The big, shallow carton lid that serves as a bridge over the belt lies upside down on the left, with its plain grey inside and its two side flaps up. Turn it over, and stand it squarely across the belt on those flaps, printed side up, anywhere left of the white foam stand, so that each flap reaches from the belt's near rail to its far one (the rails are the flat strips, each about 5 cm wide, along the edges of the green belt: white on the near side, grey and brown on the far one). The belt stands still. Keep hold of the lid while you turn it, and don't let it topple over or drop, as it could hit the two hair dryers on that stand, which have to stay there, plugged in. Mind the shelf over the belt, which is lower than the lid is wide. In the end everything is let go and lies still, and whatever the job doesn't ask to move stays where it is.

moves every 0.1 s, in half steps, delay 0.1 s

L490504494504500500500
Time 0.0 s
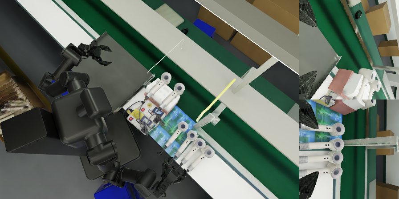C572 R552820250557557559573499431095e443814236 L434822442582557507506504400095e336791365

L478508489509500500500
L450522475519500501500
L430530463529502503500e467444395
L407544451535500506500e462414380
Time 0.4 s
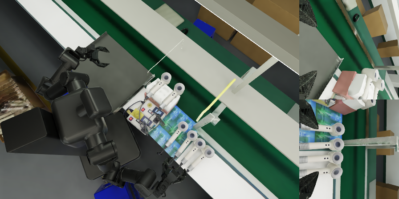C572 R552820250557557559573499431095e443814236 L427824439583554515505519402095e332785354

L390554444540500510500
L387560439539500513494
L382564435536500517494e456352478
L386564433535500518493e472382490
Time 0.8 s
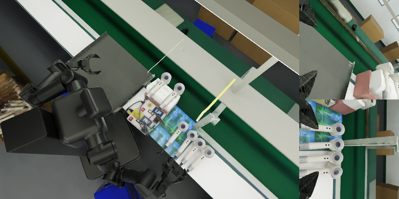C572 R552820250557557559573499431095e443814236 L407832430579551534504551414092e325764340

L385564431534502520495
L392562436537502521500
L393560442537500521500e496456497
L398562442535500522500e496466502
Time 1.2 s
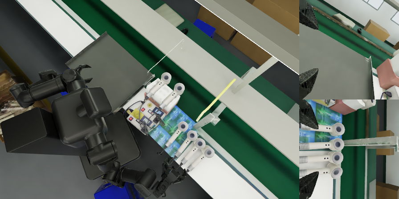C572 R552820250557557559573499431095e443814236 L385843419572549548495574433087e323750337

L401566440534502525500
L410578444533502523494
L418586449535502522494e504538498
L439604460530504518494e503568514
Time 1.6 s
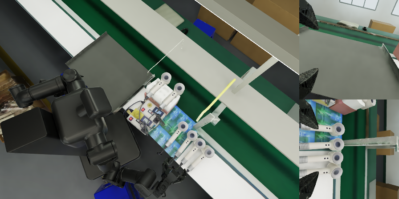C572 R552820250557557559573499431095e443814236 L366857409565546560479587456084e323752337

L457618464525508516500
L481616483519506510500
L495608496514502504500
L507576505508500498500e512572555
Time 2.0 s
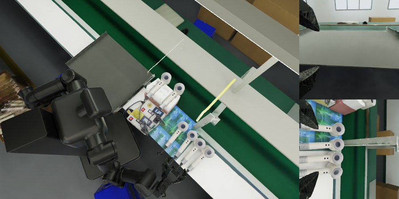C572 R552820250557557559573499431095e443814236 L359879404564542564470591470081e325767340

L510552506e503542555
L509528495
L504510495
hold
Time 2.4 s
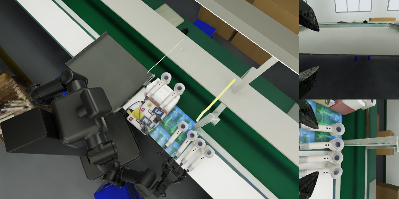C572 R552820250557557559573499431095e443814236 L360886404564541565472591471081e327775347

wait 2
L507506508
L515510515502502499500
L532520530505502497495
L544528542504500495495e512536546
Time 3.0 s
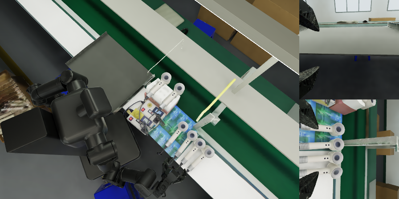C572 R552820250557557559573499431095e443814236 L362887407565540565472592472080e328778349

L554530548506500494491e515540553
L559530545504504495493
L554528541503502494491
L550524546503500494493
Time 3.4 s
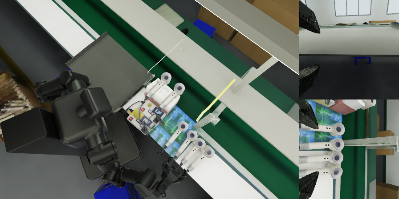C572 R552820250557557559573499431095e443814236 L372893417566535566475594475071e331785356

L536516533504500495494
L525510521
L514500508501502497475e502504520
L510492506503502496476e497498520
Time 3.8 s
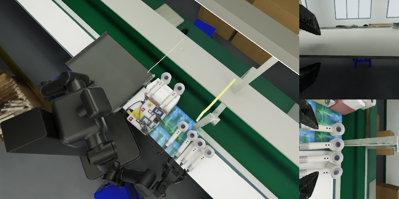C572 R552820250557557559573499431095e443814236 L377895422567532567478595477061e334790360

L507484501504502495465
L504482498506500494476
L500464500508500493474
L502448499509500491483
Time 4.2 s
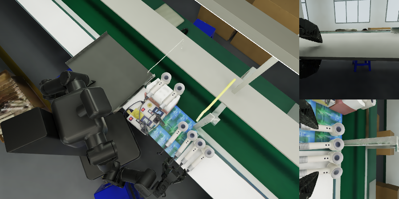C572 R552820250557557559573499431095e443814236 L379891422569527568481596481025e333788361

L501432502509500491481
L502428504509500491488e470454500
L502438504506500494486e473456505
L503454501504500498490
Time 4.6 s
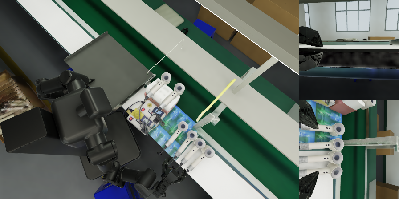C572 R552820250557557559573499431095e443814236 L379877424570518569487598488006e329782360

L501476497502500499494
L498496496
hold
hold
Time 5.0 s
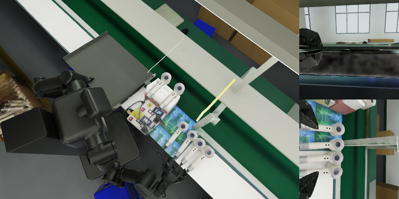C572 R552820250557557559573499431095e443814236 L379874423570517570488599488004e327779360

hold
L489494501499498498496
L479490503501494497496
L450476509503488494496
L432466514506482490496
L405454522508476486496
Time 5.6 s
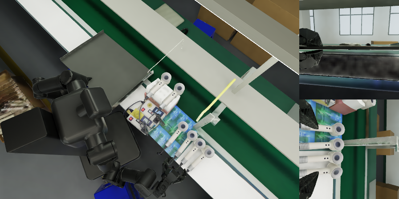C572 R552820250557557559573499431095e443814236 L371871425565513575492599489004e326778358

L387444523510470485496
L376438527512468484496
L373436526512468484496e494488494
L376434531514470483496
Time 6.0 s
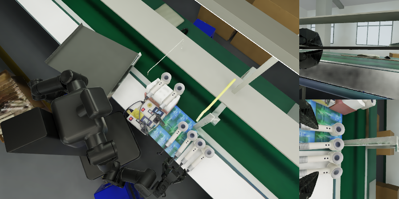C572 R552820250557557559573499431095e443814236 L347859430548500588506600496004e326776356

L378432530515470482496
L382426539517470481496
L386424542517472481496
L393418547522474481496e505510497
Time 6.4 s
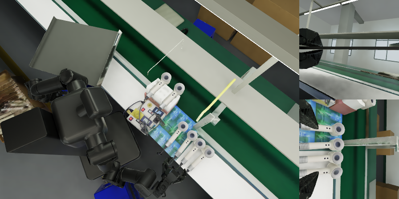C572 R552820250557557559573499431095e443814236 L323845436527486595519598509004e326776356

L400412555523474480496e506514499
L409398559527474478496
L421392559529478477496
L446382564533486477496
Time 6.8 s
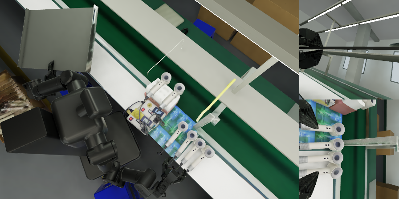C572 R552820250557557559573499431095e443814236 L305827447508468594530591529004e326777357

L460374565536490478496e503506510
L480372568536496478496e505510509
L483366564539496476496
L495366566540502478496
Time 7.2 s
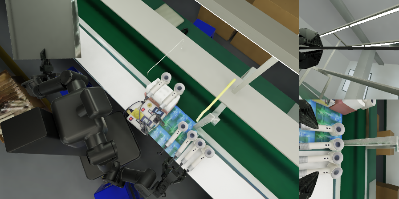C572 R552820250557557559573499431095e443814236 L299802459496446584541576551004e326777362

L509370570539506479496
L514372568539508479496e517526539
L516372562539508479496e523536542
L510368552543506474496
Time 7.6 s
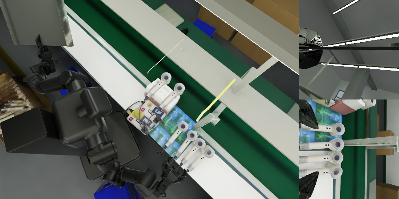C572 R552820250557557559573499431095e443814236 L302778473492428569553555564004e328779371

L513368550545510473496
L529378548542514472496e531522574
L526382543543514470496e540526574
L517390532544514464496
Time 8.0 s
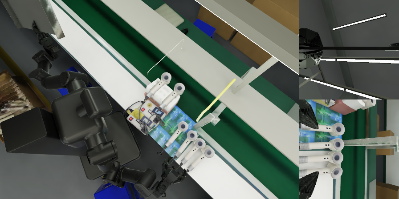C572 R552820250557557559573499431095e443814236 L305755482481414547566524571004e333783384

L518396533543518463496
L520416532540520460496
L516430530538520457496e559512575
L514450529533522452496e562516564
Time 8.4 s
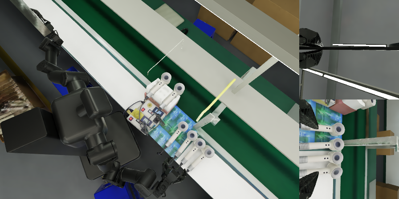C572 R552820250557557559573499431095e443814236 L308737489461412527576486564004e342784398

L504464525531524449496
L503484526527526449496
L508494532522528454496
L506518536515528453496
